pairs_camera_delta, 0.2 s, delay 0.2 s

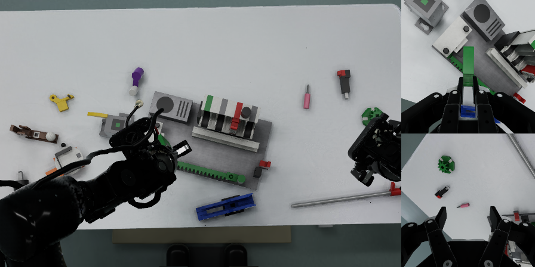R 362 26 1056, -1 -17 99, -57 81 13, 72. L -74 53 1092, 7 -6 100, 86 -50 -10, 17. Camera 1243, 0 -21 -98

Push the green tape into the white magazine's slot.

R: position x=+5 y=+2 z=+0 rotation rx=-0.4 ry=+0.2 rz=+1.3 grip=+1 | L: position x=+32 y=-11 z=+15 rotation rx=+10.6 ry=-3.3 rz=+25.3 grip=-17
